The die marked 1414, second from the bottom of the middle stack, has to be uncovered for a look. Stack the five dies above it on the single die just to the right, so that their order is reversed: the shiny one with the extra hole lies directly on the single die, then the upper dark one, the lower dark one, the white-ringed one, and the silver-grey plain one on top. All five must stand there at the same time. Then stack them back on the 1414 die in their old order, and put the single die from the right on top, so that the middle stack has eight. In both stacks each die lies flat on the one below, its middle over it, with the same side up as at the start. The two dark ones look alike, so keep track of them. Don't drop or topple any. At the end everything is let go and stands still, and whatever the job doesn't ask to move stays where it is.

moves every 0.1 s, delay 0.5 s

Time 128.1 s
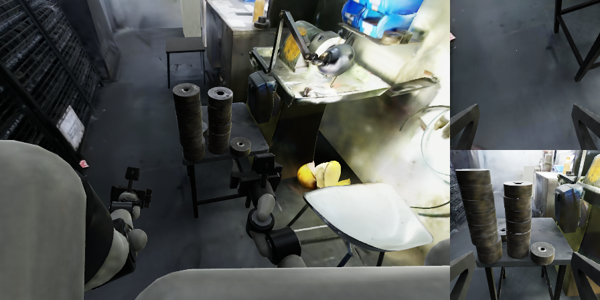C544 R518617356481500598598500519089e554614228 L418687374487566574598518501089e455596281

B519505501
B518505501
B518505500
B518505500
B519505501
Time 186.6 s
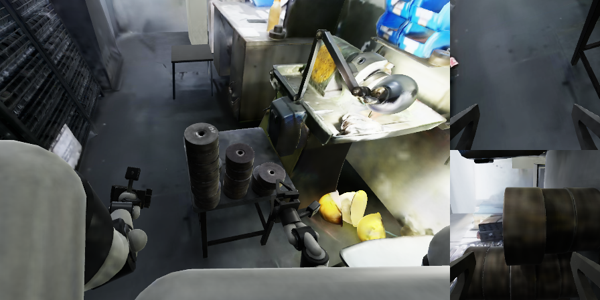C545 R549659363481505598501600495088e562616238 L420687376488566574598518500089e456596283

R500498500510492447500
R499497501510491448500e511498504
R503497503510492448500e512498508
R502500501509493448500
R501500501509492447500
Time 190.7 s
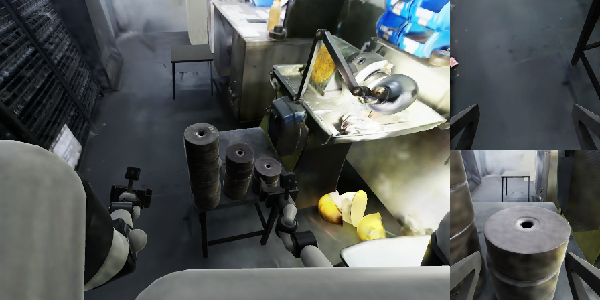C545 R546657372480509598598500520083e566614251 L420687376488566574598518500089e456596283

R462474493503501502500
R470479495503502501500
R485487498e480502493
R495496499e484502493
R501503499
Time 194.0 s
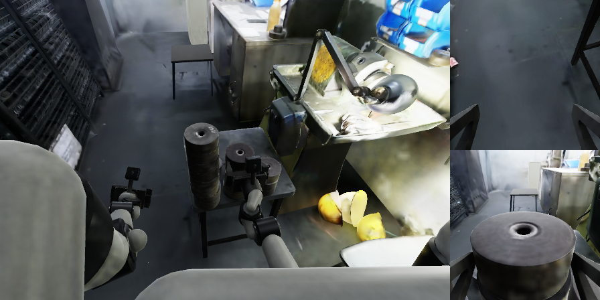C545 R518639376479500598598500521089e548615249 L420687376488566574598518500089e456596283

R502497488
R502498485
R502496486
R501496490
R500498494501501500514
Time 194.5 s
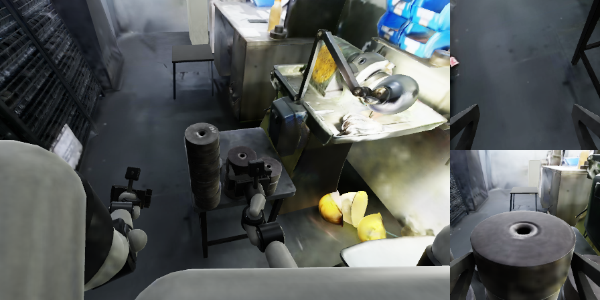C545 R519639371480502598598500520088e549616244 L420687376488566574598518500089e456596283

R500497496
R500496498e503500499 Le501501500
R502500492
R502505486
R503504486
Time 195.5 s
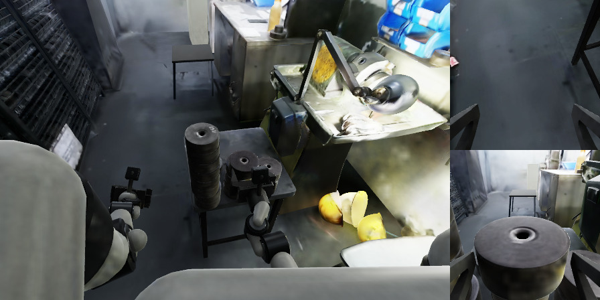C545 R521637364481500598598499519088e553616238 L420687376488566574598518500089e456596283

R500505491498499506500
R500504492499499504500e503500494 Le501501500
R499505492499499504500
R500505493499500503500
R499504495e502500496 Le501501500
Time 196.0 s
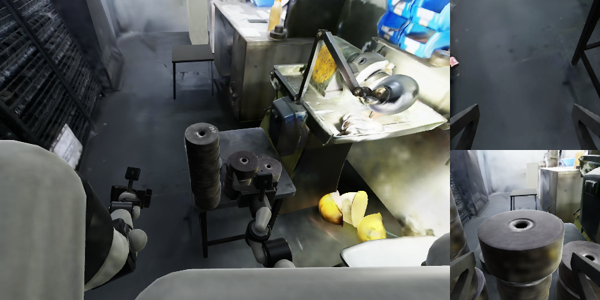C545 R522638361481500598598506519088e553616234 L420687376488566574598518500089e456596283

R498503496e509500500 Le501501500
R499502497496499520500
R501502498496499520500e500500497 Le501501500
R498501498496499528500
R500503497496500520500e498500496 Le501501500
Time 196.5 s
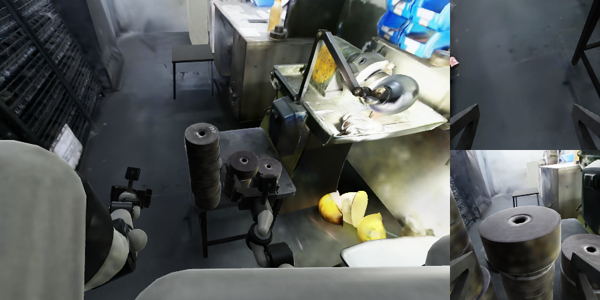C545 R523638359481500598597513519088e554616233 L420687376488566574598518500089e456596283

R500502498498501508500e506500500 Le501501500
R501502498496500520500
R499501499497500520500e502500498 Le501501500
R498500498496499528500
R501503498496500520500e500500497 Le501501500
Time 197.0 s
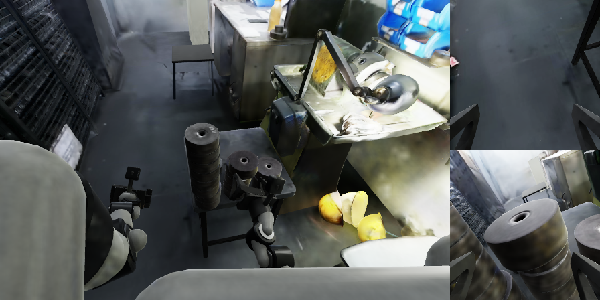C545 R522639358479500598589541519088e554616232 L420687376488566574598518500089e456596283

R498501497495499528500
R500502498496500520500e500500497 Le501501500
R499501497495500528500
R501502498497500520500e501500498 Le501501500
R500501498496500528500
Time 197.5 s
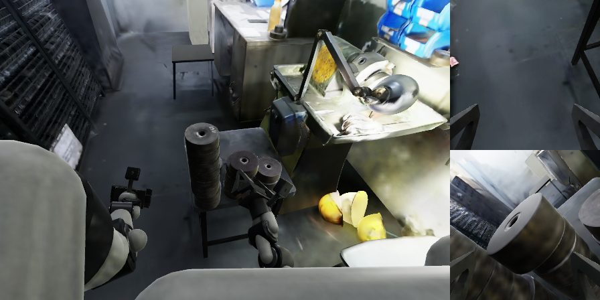C545 R522638359480500598567573514088e555616232 L420687376488566574598518500089e456596283

R500502498497500520500e501500498 Le501501500
R500502498495500527500
R501501498497501520500
R501500498499500508500
R502501498
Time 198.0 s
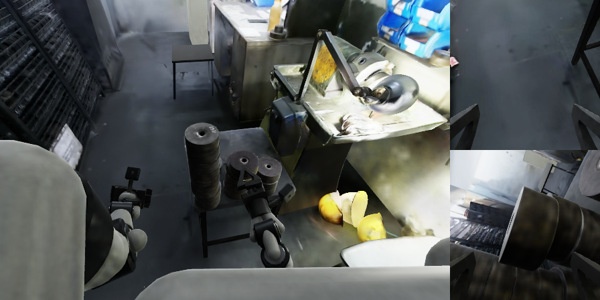C545 R522639358480500598529596506088e554616230 L420687376488566574598518500089e456596283

R502501499
R501502498
R501502498
R501502498
R501502499
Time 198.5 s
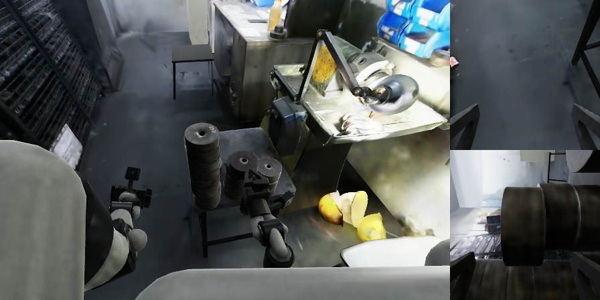C545 R521639358480500598500600500088e553616230 L420687376488566574598518500089e456596283

hold
hold
hold
R499500506500500499487
R499500506500500499487e504501507 Le501501500
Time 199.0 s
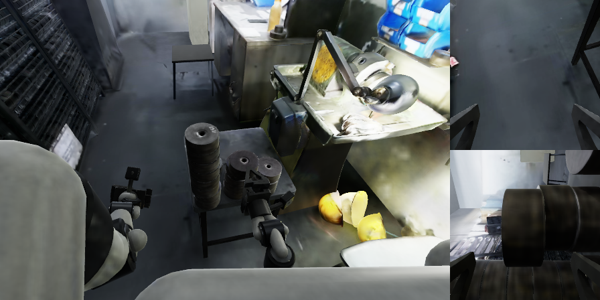C545 R522639358480501598500600499088e553616229 L420687376488566574598518500089e456596283

R499498511501501500492
R499499514
R497500515
R498497512500500500460
R498498509500500500460
R498500505500499500466
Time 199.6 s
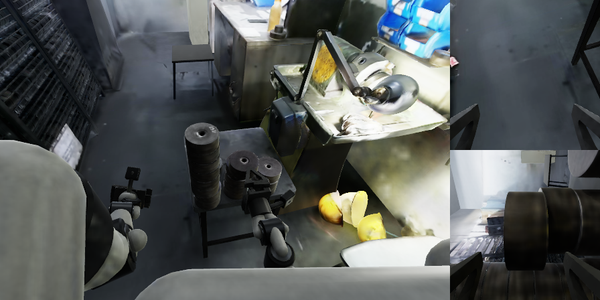C545 R523638359481500598500600500075e553616230 L420687376488566574598518500089e456596283

R499498504501500501486
R498498503501500501486
R498497503501500501486
R498488507
R498478511
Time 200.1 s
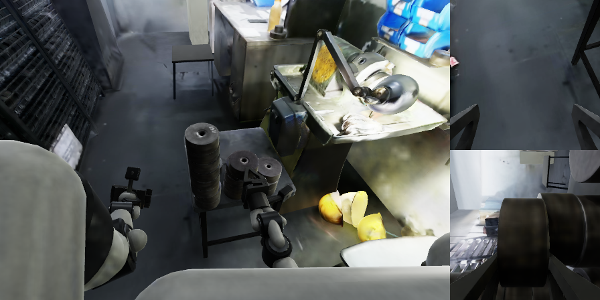C545 R522639364481501598501600499041e553616235 L420687376488566574598518500089e456596283

R498482509
R499485507
R499486506503500500490
R499486506
R499486506503500501490
R499486506503500501490
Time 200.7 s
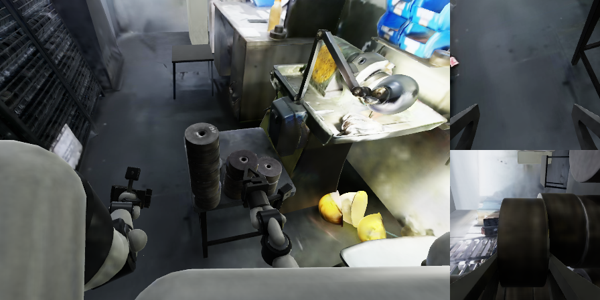C545 R522638364481503598501600497041e553616236 L420687376488566574598518500089e456596283

R499487505503500501490
R499487505503500501490
R499488504503500501490
R499488504503500501490
R499489504503500500490
R499489504503500500490
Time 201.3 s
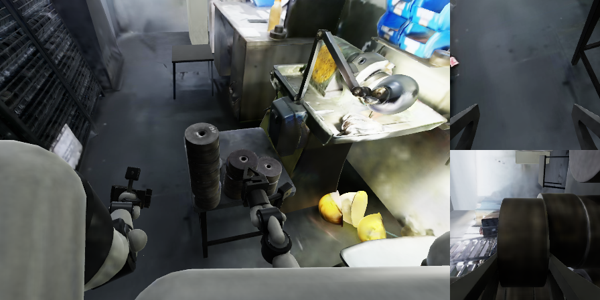C545 R522638365481504598502600496041e553616236 L420687376488566574598518500089e456596283

R499490503503500501490
R500490503503500501490
R500491503503500500490
R501491503503500500490
R501491503503500501490
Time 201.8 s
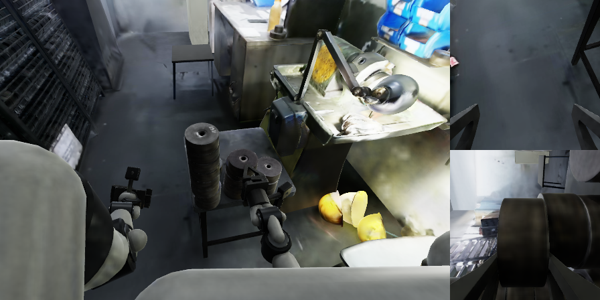C545 R521638365481505598502600495041e552616236 L420687376488566574598518500089e456596283

R501491503
R501492502
R501495502
R500498501
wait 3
R501496499
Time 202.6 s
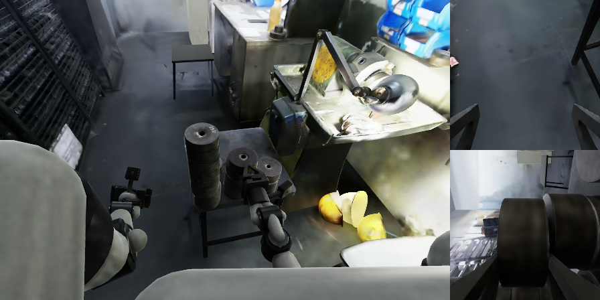C545 R521636366481503598501600497041e553616236 L420687376488566574598518500089e456596283

R502491497
R513485493
R524484488
R520496489
R525508489497501498490
R528514486496499499490
R533513484496500498490
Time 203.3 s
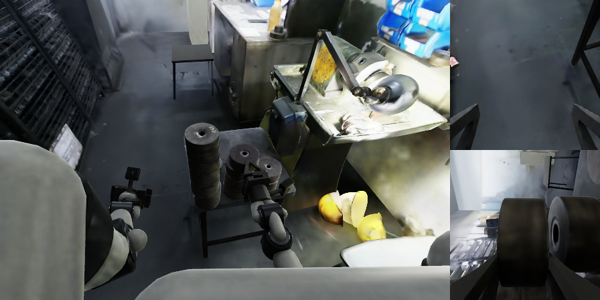C545 R522632366481501598500600499041e553616236 L420687376488566574598518500089e456596283

R535508486497500498490
R536504487
R533503488
R526516498
R520528508
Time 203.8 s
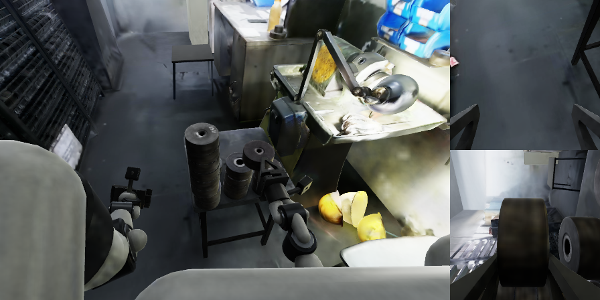C545 R534627362480500598500600500041e559616231 L420687376488566574598518500089e456596283

R514528510
R509524511
R506516514
R504512516
R504509513
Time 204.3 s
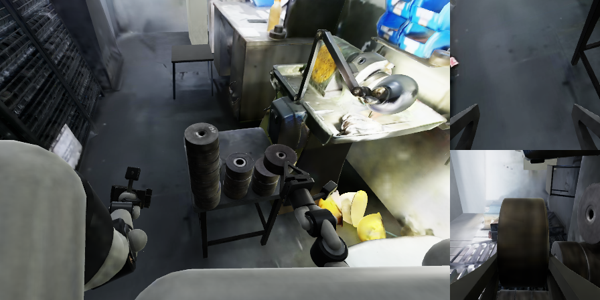C545 R549629360481500598500600500041e565614228 L420687376488566574598518500089e456596283

R503510510
R506508506e497501507
R507507505
R505506505
R507508506
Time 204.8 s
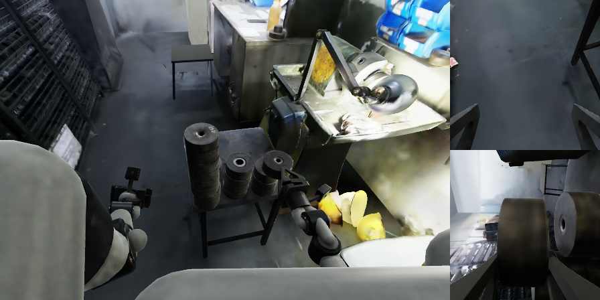C545 R550640366480502598501600498041e566615234 L420687376488566574598518500089e456596283

R507508506
R507508506
R507506505
R507503504
R507501502
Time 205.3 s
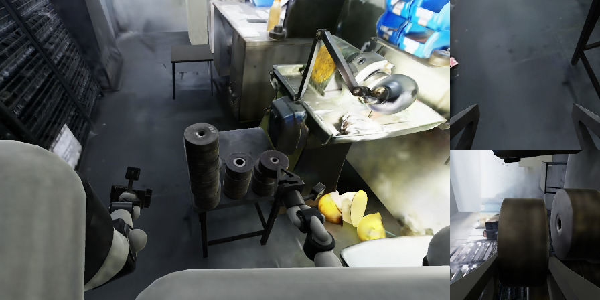C545 R548642368479502598500600498041e564615238 L420687376488566574598518500089e456596283

R508501502
R508501501
R508502501
R504502501
R504502501
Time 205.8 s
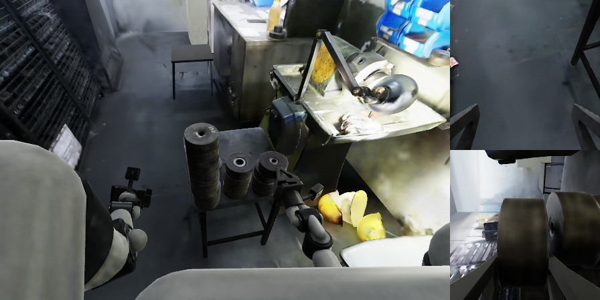C545 R549645370480502598501600498041e564615240 L420687376488566574598518500089e456596283

R504501500
R503501499
hold
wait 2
R497502499
R495503499
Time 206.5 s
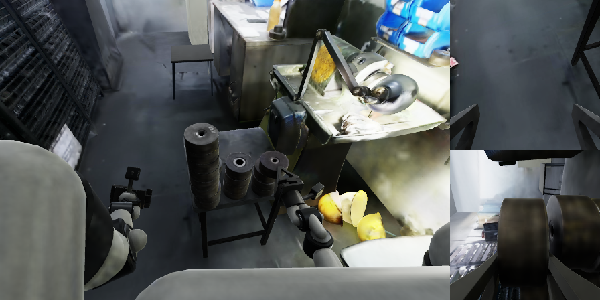C545 R549645370480502598501600498041e564615241 L420687376488566574598518500089e456596283

R496510499
R498518499
R498520497
R499516496
R500512495
R500515494
R499514494
R498514495497500500490
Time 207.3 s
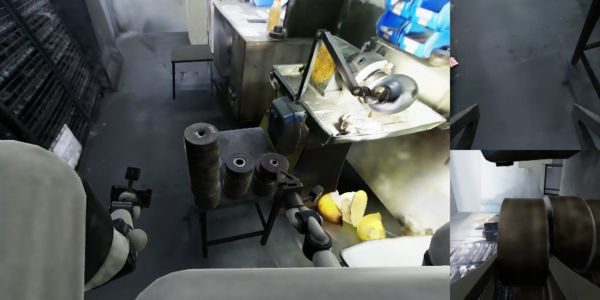C545 R550648370480501598501600499041e564615241 L420687376488566574598518500089e456596283

R499514495496500500490
R499514495496500500490
R499514495496501500490
R499514495496501500490
R499513495496500500490
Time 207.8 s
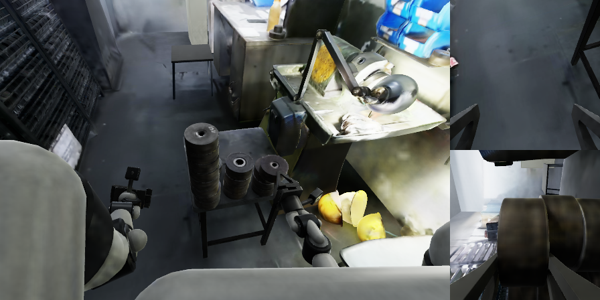C545 R550650369480499598500600501041e564615241 L420687376488566574598518500089e456596283

R499513495496500499490
R500513495496500499490
R500512495496500499490
R500512495497500500540
R500512495497500500540
R500515494496500499540
R500519492495500499520
R501516493496500499507
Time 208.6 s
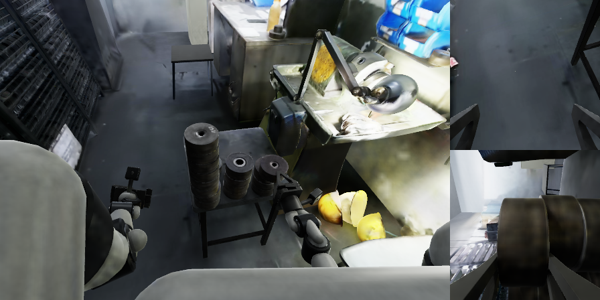C545 R550650369481499598500600501041e564615241 L420687376488566574598518500089e456596283

R501511495
R500509496
R500506498
R501501493
R502498488
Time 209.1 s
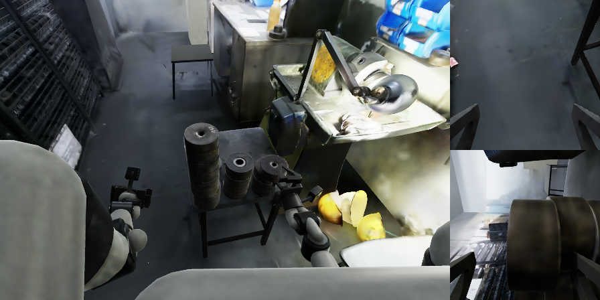C545 R549648371481497598500600503088e564615242 L420687376488566574598518500089e456596283

R502498486
R502497490
R501497492
R501498492
R501498492
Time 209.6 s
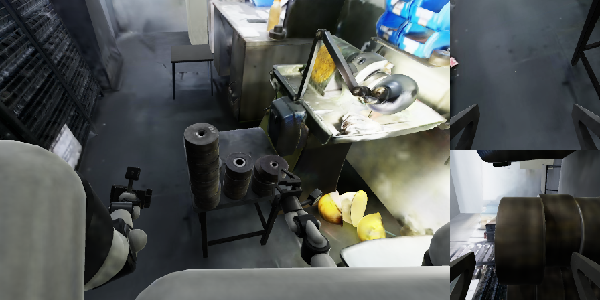C545 R549650368481500598500600500088e563615240 L420687376488566574598518500089e456596283

R502499492
R502498493
R501498496504500479500
R501498499508500456500
R498497500510499447500
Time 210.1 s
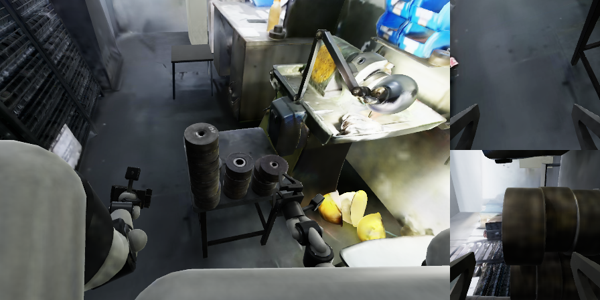C545 R549649363480500598500600500088e564615235 L420687376488566574598518500089e456596283

R497496501510498448500
R501497503510499448500
R501499502509499447500e506499509
R500499502509499447500e506499510
R500498502510500448500
